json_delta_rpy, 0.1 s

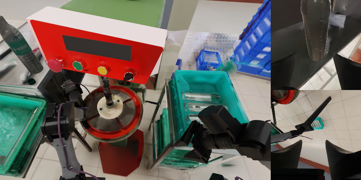R 108 -117 279, 23 39 -89, -54 -71 -45, 55. L 500 510 115, 69 72 6, 72 -69 -1, 86. Camera -48 70 805, 64 -1 -77, 2 -100 3

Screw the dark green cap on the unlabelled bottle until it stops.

{"right": {"grip": 0.65}, "left": {"position": {"x": 0.0, "y": -0.4, "z": 0.1}, "rotation": {"roll": 0.2, "pitch": 0.1, "yaw": 0.0}, "grip": 1.00}}
